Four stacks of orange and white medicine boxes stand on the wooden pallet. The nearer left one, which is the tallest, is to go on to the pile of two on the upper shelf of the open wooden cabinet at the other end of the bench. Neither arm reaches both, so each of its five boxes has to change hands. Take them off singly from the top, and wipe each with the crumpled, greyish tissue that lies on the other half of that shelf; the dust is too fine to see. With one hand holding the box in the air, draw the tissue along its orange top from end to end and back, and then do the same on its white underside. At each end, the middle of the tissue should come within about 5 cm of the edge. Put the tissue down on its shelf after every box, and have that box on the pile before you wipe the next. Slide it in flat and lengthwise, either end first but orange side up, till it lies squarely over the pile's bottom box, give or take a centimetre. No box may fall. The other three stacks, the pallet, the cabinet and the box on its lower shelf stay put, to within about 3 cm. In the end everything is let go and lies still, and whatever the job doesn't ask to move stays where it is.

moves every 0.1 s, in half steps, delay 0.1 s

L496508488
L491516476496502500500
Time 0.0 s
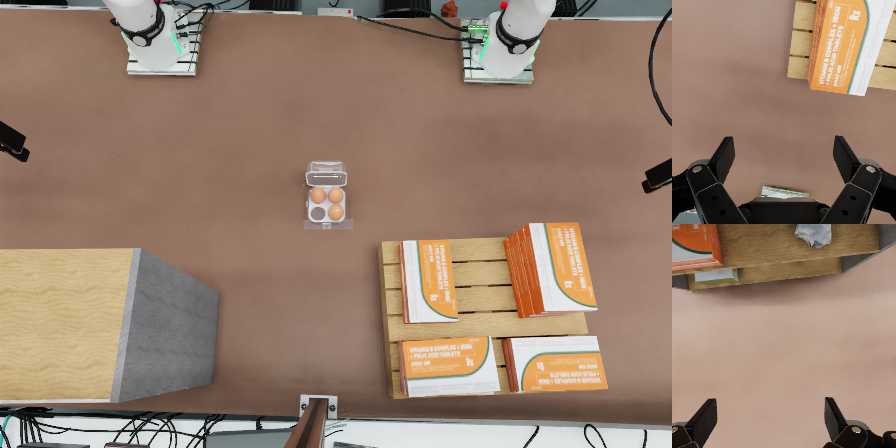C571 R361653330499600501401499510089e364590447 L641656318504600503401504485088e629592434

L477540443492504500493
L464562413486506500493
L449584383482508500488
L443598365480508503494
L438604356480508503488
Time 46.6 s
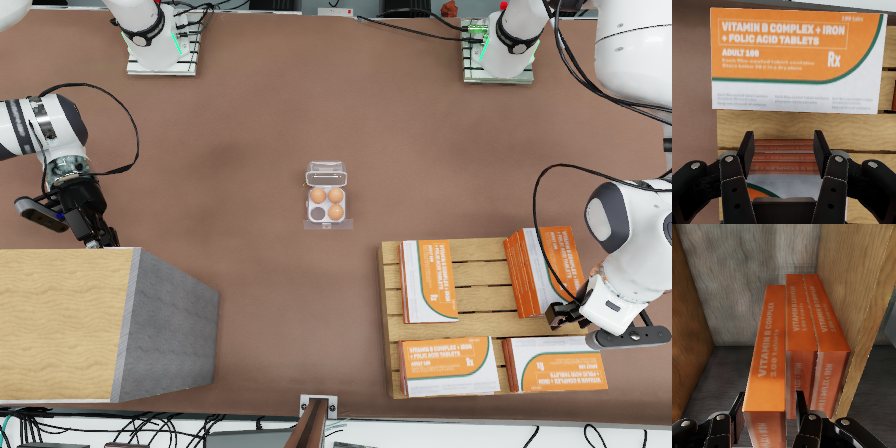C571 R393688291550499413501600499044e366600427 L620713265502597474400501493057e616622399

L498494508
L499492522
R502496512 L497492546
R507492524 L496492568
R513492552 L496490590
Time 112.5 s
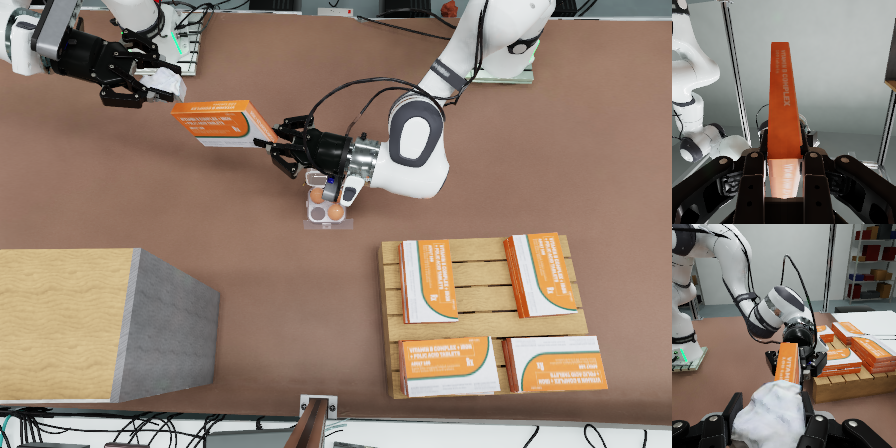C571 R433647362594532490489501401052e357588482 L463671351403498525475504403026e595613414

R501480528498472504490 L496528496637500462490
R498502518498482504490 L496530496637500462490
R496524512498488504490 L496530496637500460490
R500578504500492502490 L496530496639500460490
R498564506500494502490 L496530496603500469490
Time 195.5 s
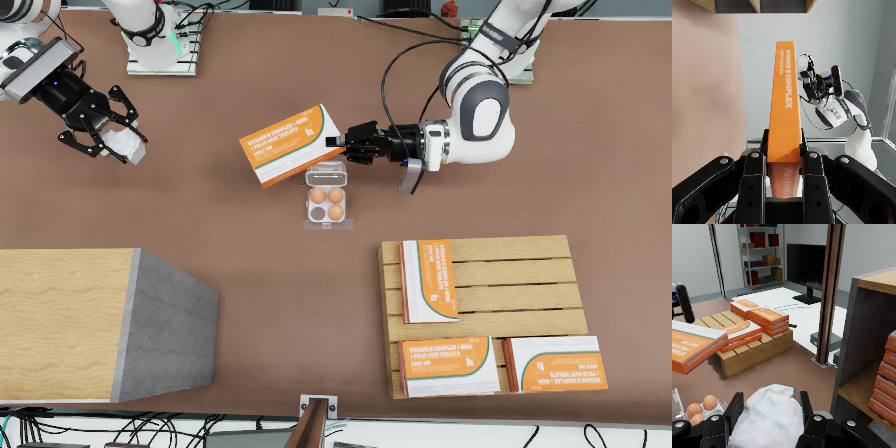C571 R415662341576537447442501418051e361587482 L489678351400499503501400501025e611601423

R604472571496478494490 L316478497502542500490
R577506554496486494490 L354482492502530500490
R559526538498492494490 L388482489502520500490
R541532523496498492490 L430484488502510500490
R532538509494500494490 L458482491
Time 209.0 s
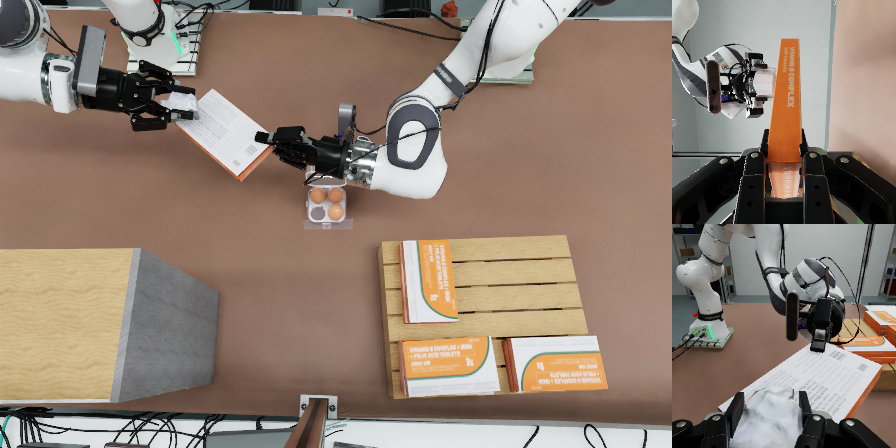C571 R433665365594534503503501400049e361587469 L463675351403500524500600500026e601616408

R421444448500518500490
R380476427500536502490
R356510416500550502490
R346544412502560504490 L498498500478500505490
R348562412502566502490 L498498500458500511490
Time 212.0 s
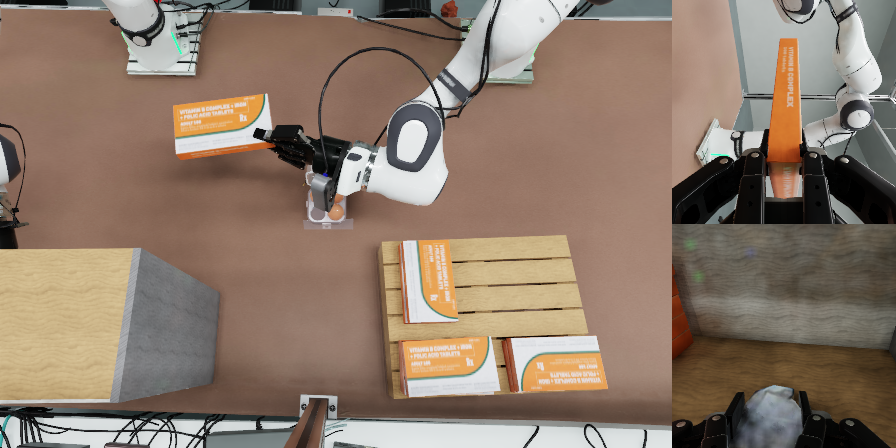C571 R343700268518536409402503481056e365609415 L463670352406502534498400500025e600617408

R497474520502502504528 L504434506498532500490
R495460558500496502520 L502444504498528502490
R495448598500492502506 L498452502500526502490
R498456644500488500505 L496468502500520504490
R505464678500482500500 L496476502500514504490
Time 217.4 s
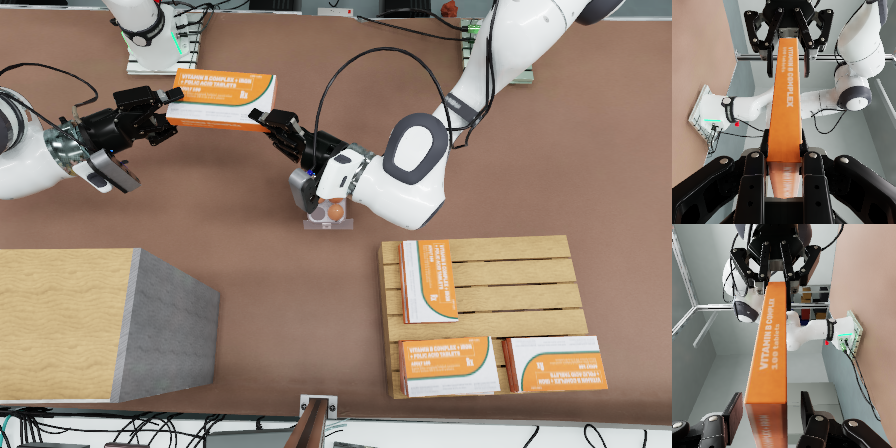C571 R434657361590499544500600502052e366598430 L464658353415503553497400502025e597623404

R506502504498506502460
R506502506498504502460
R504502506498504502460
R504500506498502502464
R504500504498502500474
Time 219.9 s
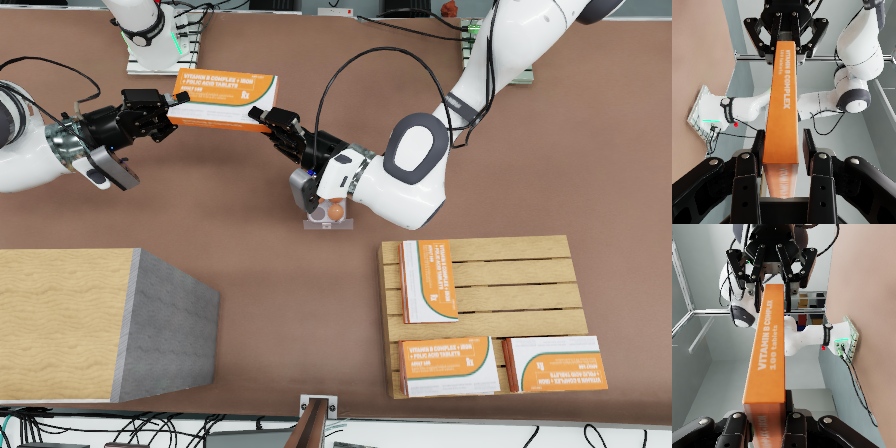C571 R434658362591501541499600501025e366597432 L464657352415503552498400501041e598623404

L613500441500496500518
R494496498502504500490 L659500440500482500530
R490494494502512500490 L687500447500468502517
R472494483502530500490 L701498473500448504518
R459496475502548498490 L706496497500434504507
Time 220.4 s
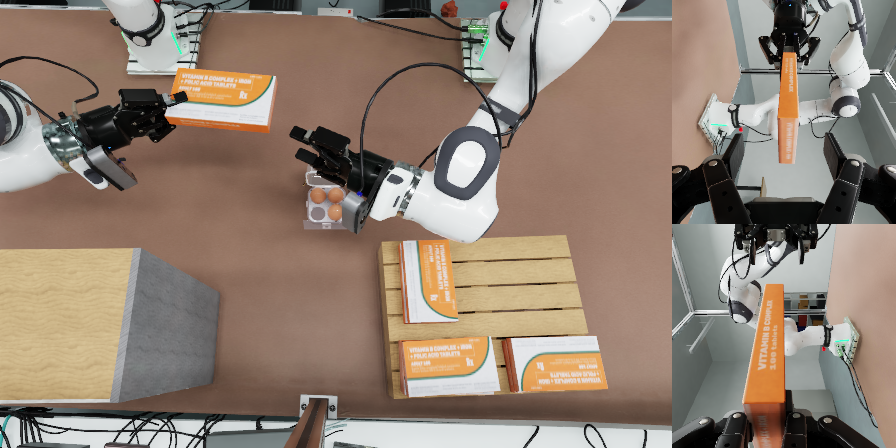C571 R433657361592500539499600500025e366596434 L485658340409502542498400500074e608616407

R443498469502566500490 L694502513498428502511
R431500472502576500490 L685508521498426498506
R427500476500580500490 L645506522498442498507
R425502480498582500490 L607500519498456498500
R428504482498582500490 L558492511498474500500
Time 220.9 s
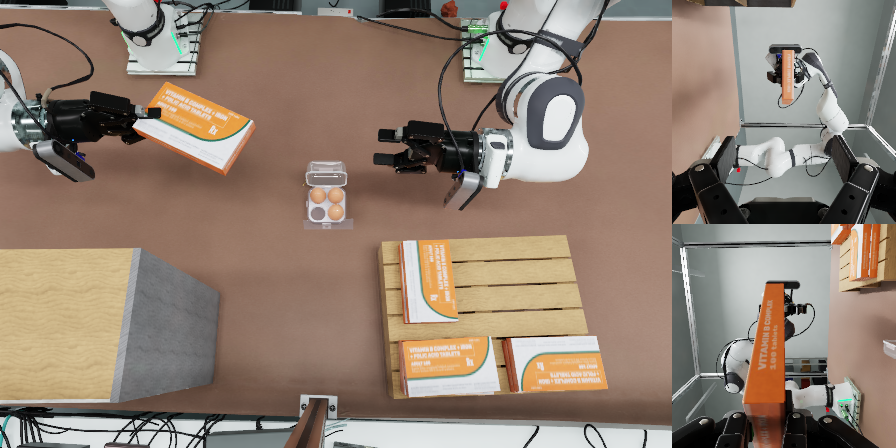C571 R421656350600500495500600501025e362590451 L520659339400501501499400498087e621594431

R428506482498580500490 L524488499496486502500
R426506484498580500490 L504486492496492504500
R424506482498578500490 L498484486496496506500
R426506482498578500490 L496484486496496506500
R428508484500576502490 L496484486496496506500
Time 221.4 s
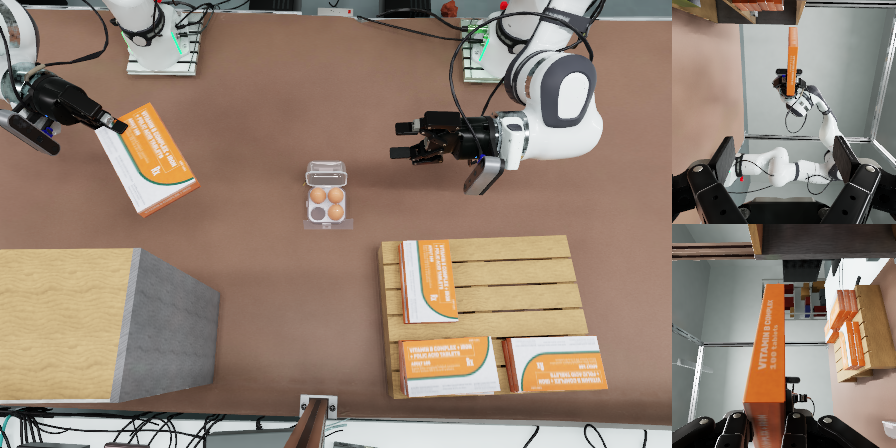C571 R406657342583498445502600500025e361587472 L524659341400502496498400498087e621591439

R429510476500574502490 L496486488496498506500
R431512470500572502490 L496490492
R451512447498552504490 L496492494
R470514429500534504490 L496494496
R488512412500518504490 L496496498
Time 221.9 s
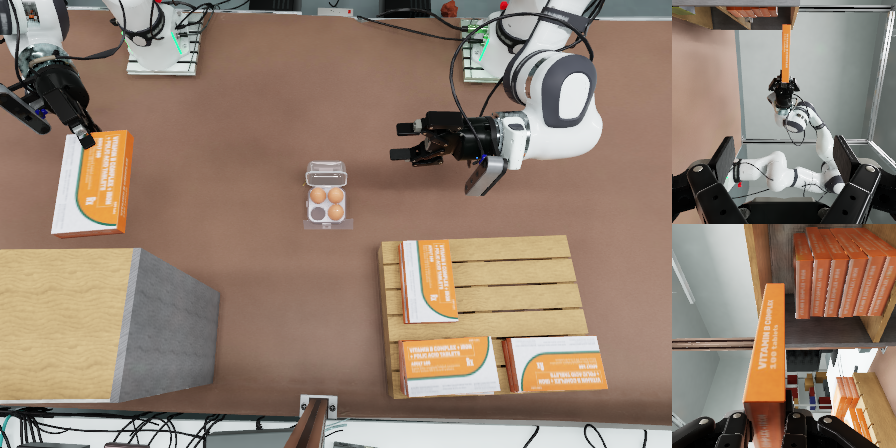C571 R395658335555497416504600498025e362588482 L524658340400501494499400500087e621591439

R495514398502508506490 L496498498
R503522388502504506490
R507526384504502506490
R509526386504502506490
R511524388502500506490 L500504498
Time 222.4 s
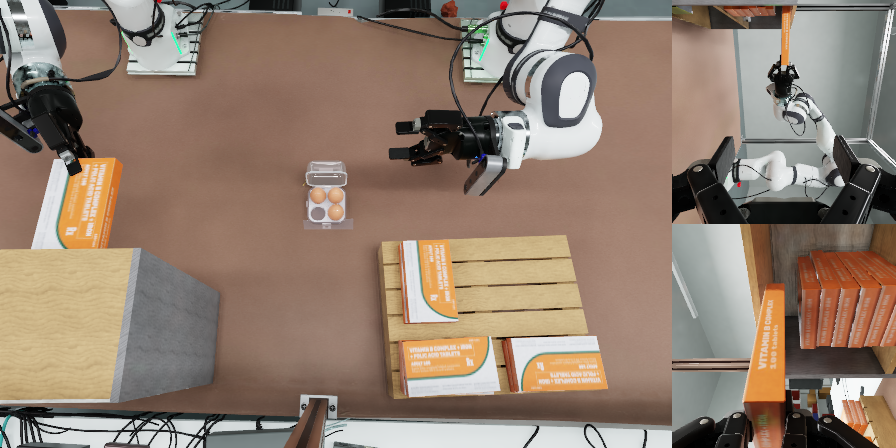C571 R393657320550496414504600498025e363587471 L523657340400500495500400500087e621591439

R511522390 L500504498
R509520392
R509520392
R509520392
R512518404
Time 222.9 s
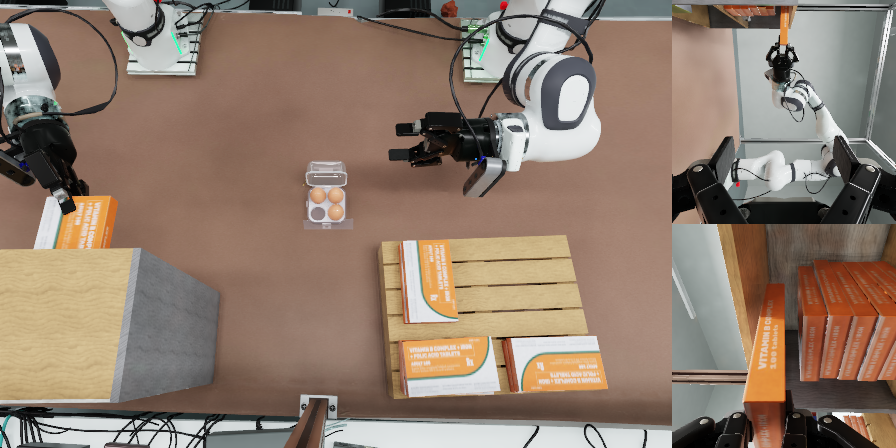C571 R393657304550496414502600497025e364588455 L523658339400500495500400500087e621591438

R512516414506502502490
R510516440506502502490
R511516460
R509514478
R510514486
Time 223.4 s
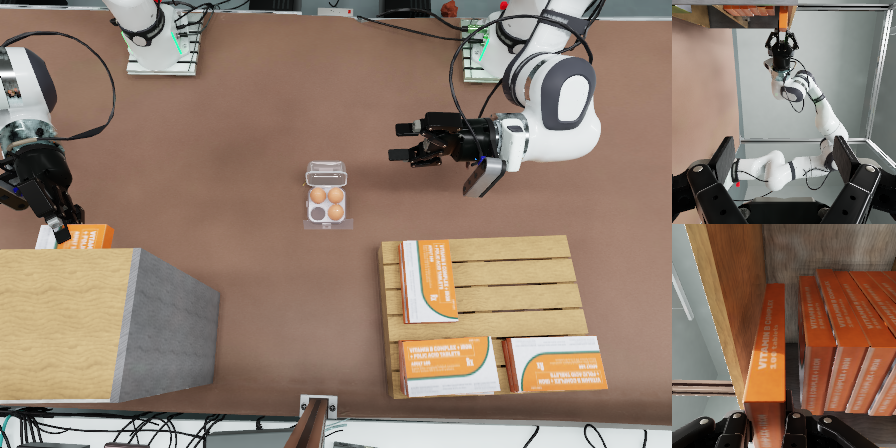C571 R393658293550496414502600497025e365591445 L523658339400499495501400500087e621591438

R508514488
R510514488
R508514490
R506510490
R502508494
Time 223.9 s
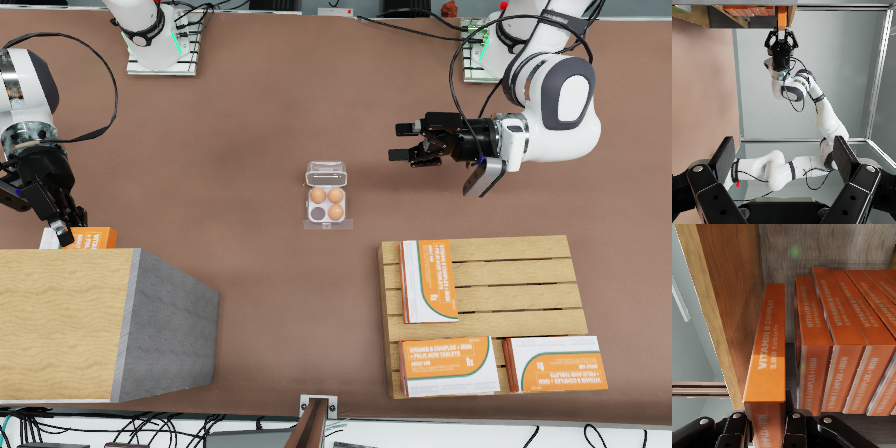C571 R394659292550498413501600499025e365591444 L523658339400499495501400500087e621591438

R498504496
R496500498
R496498502
R496496502
R498498502
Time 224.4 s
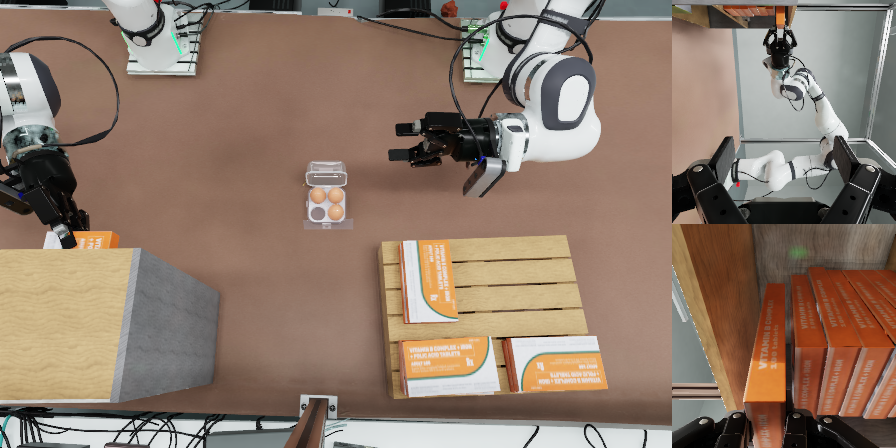C571 R395660291550499413501600499025e366592443 L523658339400499495501400500087e621591438

R500498504
R500498504
R500498504
R500498504
R500498504
R498508504
R496516506502498500490
R496516506
R498516506
R500512504502498500519
R502510504502498500519
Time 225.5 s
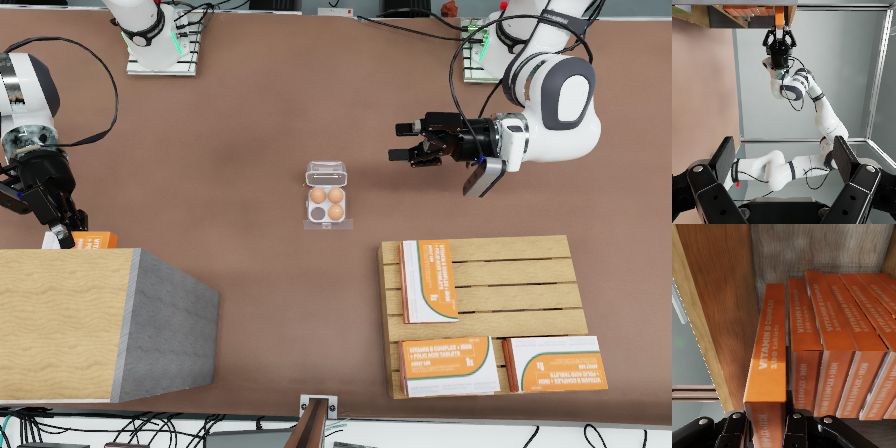C571 R393661291549499413501600500025e365592443 L523658339400499495501400500087e621591438

R502508502500498500519
R502506502500498500513
R502508502
R502508502
R500506502
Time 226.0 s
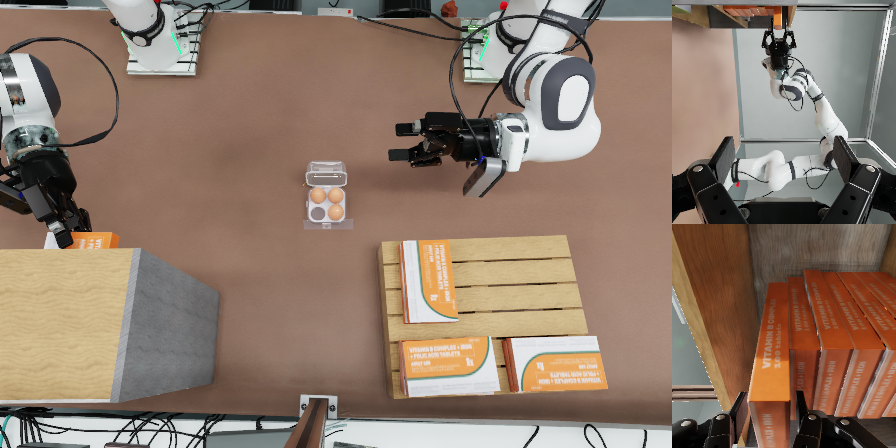C571 R394661291549499413502600500044e365592443 L523658339400499495501400500087e621591438

R500504502
hold
hold
hold
hold
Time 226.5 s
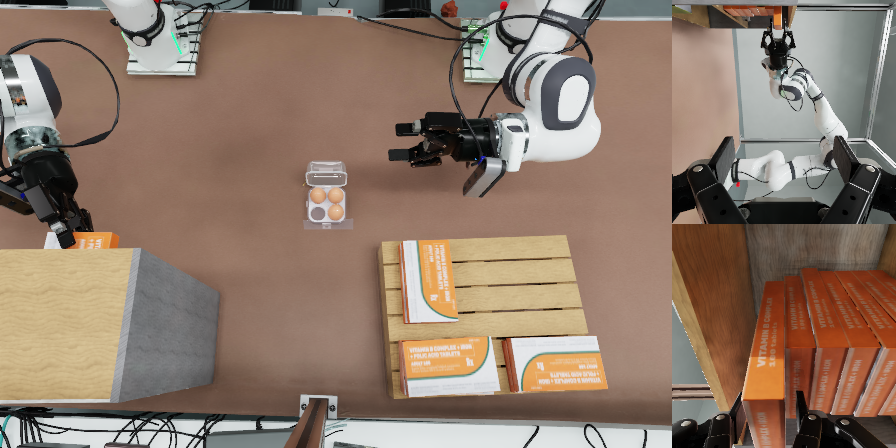C571 R394662291550499413502600500044e365592443 L523658339400499495501400500087e621591438

hold
R502494510
R505490522
R509490548
R516488574
R518488580
R518486576
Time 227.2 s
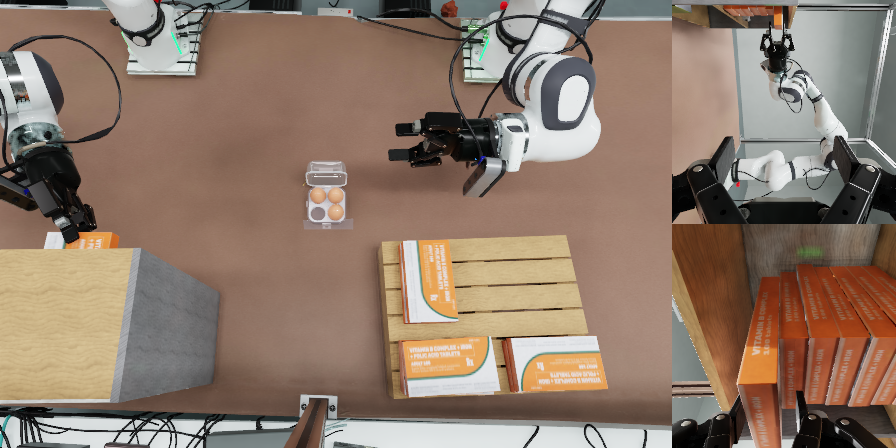C571 R395663297551500414502600502044e365591445 L523658339400499495501400500087e621591438

R513486556
R509486536
R507488520496502502490
R504488512496504502490
R504488508496504502490
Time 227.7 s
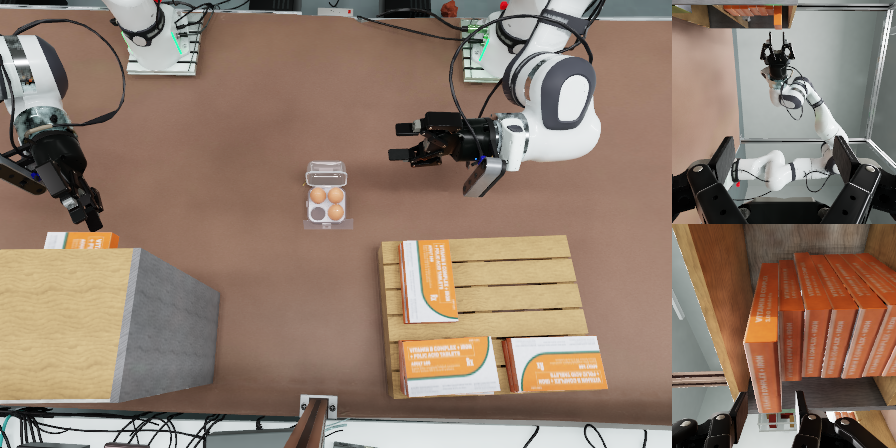C571 R396663303551500414502600502040e365589451 L523658339400500495500400500087e621591438

R504488508
R502490506
R500494504
hold
hold
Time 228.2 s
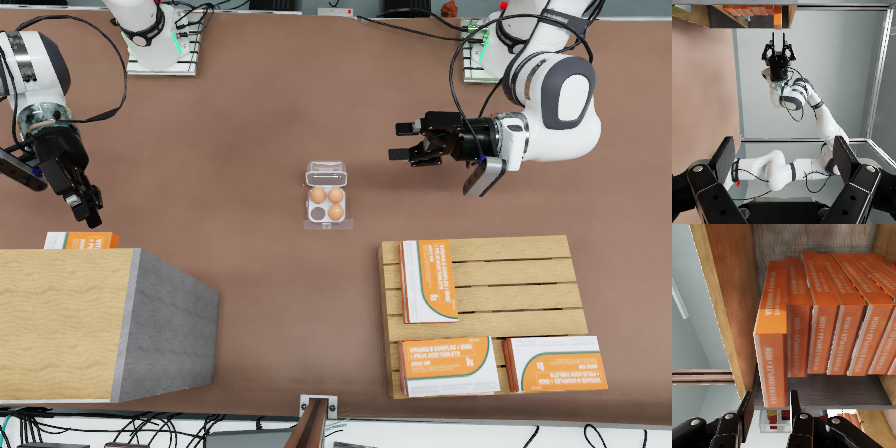C571 R397661304550499414502600499034e365589453 L523657339400500495500400500087e621591438

R498504498
R498504498
R500502498502500502470
R500502498502500502470
R502500498500500502471
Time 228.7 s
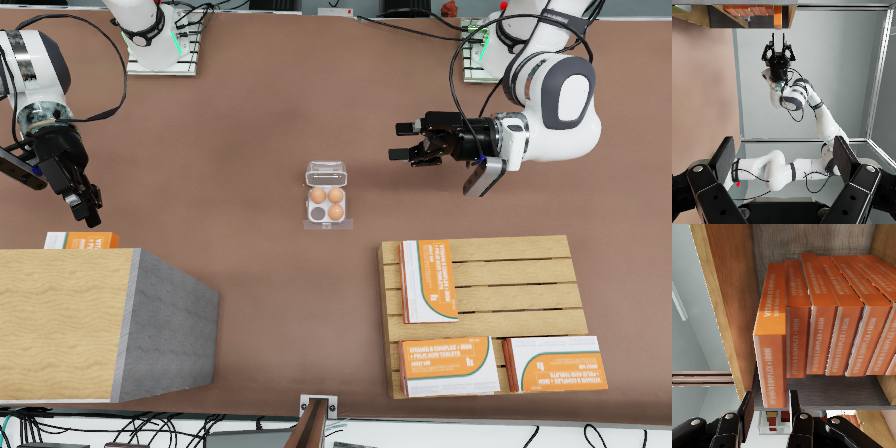C571 R396662304550499413502600500026e365589453 L523657339400500495500400500087e621591438

R502498496500498500487
R500498496
R500498496
R500498496
hold
hold
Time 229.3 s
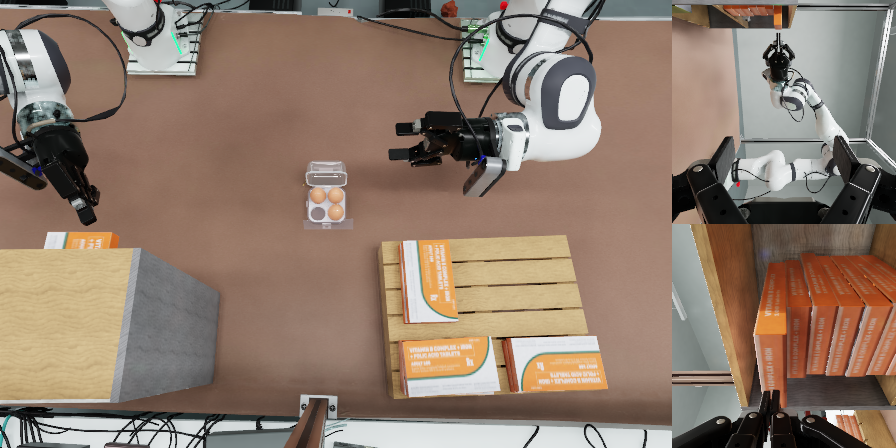C571 R397661304550499413501600500005e365589453 L523657339400500495500400500087e621591438

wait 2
R500504488
R501504478
R501504458
R501508442
R502512428
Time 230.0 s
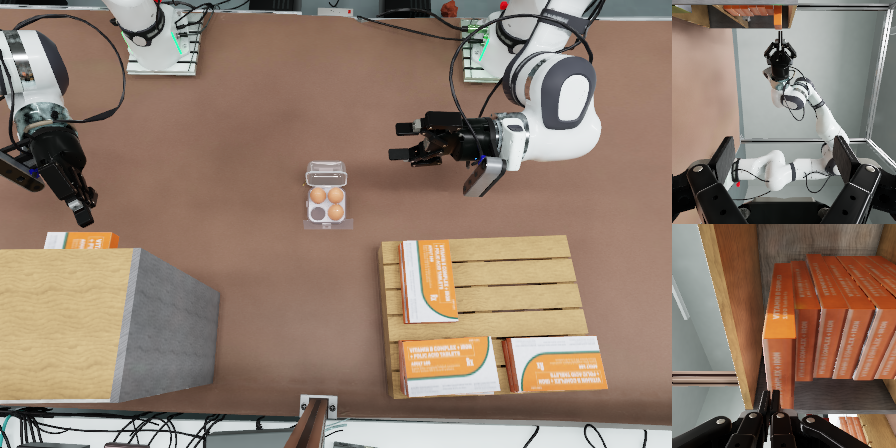C571 R397660302550498413501600499005e365589452 L523657339400500495500400500087e621591438

R502516420
R502518426
R502518434
R501518454
R501516472
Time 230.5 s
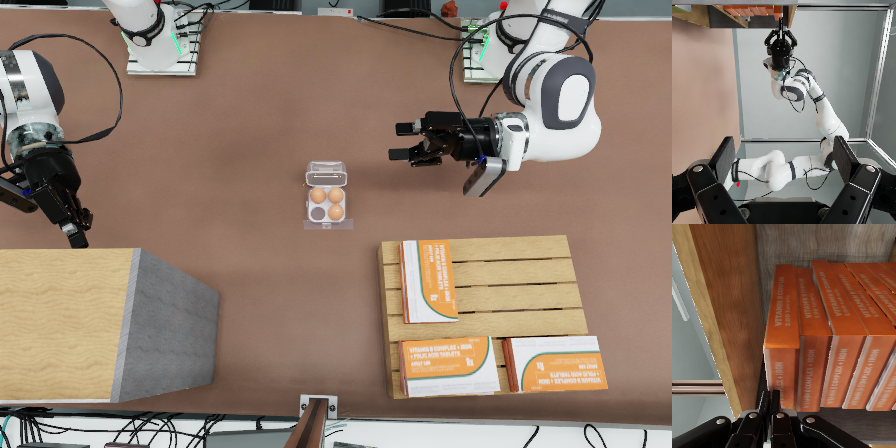C571 R397659290550498413502600499005e366592443 L523657339400500495500400500087e621591438

R502514484
R502514490
R502514492
R502514492
R502512492
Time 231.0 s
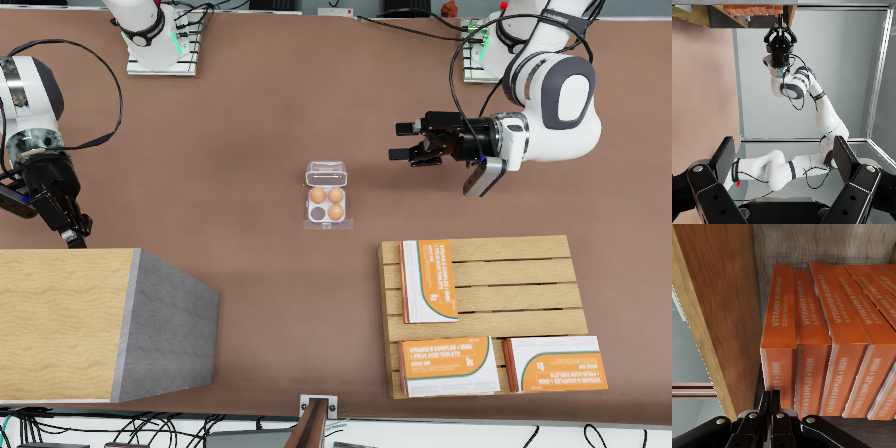C571 R397660289550499414501600499005e366592441 L523658339400500495500400500087e621591438

R502510492
R500506508502500500514
R501500526500500500505
R500494568500500500521
R499490610500500500510
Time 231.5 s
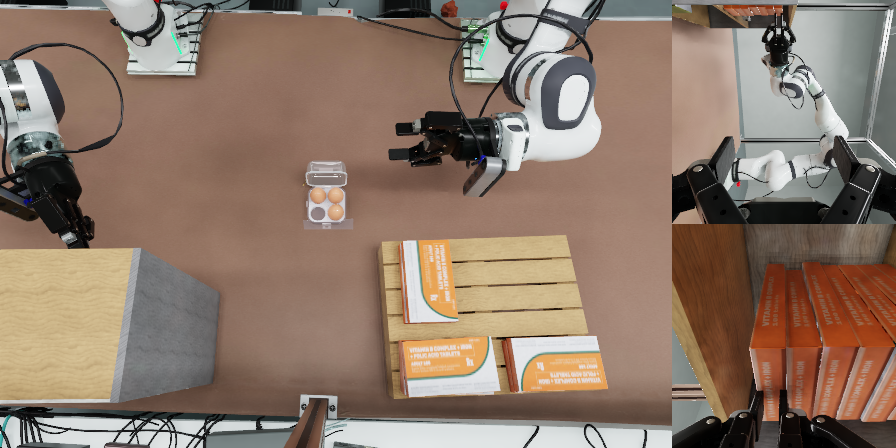C571 R397662289550500414501600501014e366592442 L523658339400500495500400500087e621591438

R498484660498500500536
R497474698496500500525
R498468722494500500540
R498468732492500500529
R498472722490500500536
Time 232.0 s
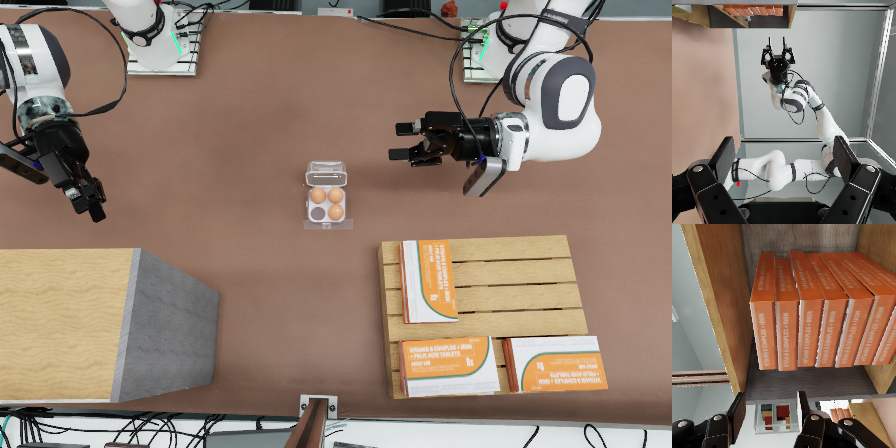C571 R396663310550503414502600505052e365588459 L523658339400500495500400500087e621591438

R499476706490500502527
R498480664490502502521
R499484628490502502508
R500486584492502502506
R499490554492500502500
